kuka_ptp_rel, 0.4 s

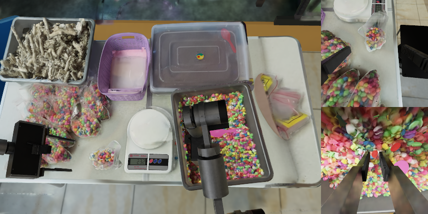R joints 142 -98 -99 -62 -11 117 -86, 447 -259 70, 1 -21 -98, 100 5 0, 16. L joints -101 -76 112 -117 -52 92 44, 378 191 113, 7 -65 -76, -99 -11 0, 91. Camera 239 -195 964, 35 11 -93, 8 -99 -8

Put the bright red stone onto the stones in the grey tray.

R: PTP_REL {A1 2.71, A2 -0.12, A3 0.02, A4 -3.63, A5 -0.15, A6 6.71, A7 -1.16}
R: GRIP(40.0)
L: GRIP(92.0)
